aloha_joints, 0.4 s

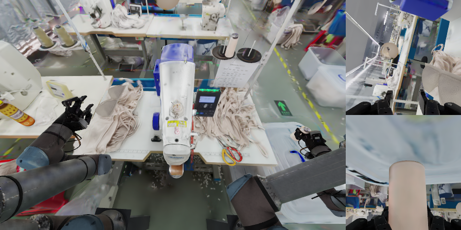R joints 20 -30 109 -221 -38 -31, 537 -784 -26, 91 -20 -36, 21 98 0, 55. L joints 94 -86 148 -231 -96 -100, 483 438 288, 98 -3 -19, -19 -20 -96, 44. Camera 77 -1 754, 59 5 -81, 4 -100 -3
[1.635, -1.502, 2.588, -4.036, -1.674, -1.748, 0.50, 0.343, -0.527, 1.897, -3.862, -0.656, -0.534, 0.63]

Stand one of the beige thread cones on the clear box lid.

[1.635, -1.502, 2.588, -4.036, -1.674, -1.748, 0.50, 0.344, -0.527, 1.897, -3.862, -0.656, -0.534, 1.00]
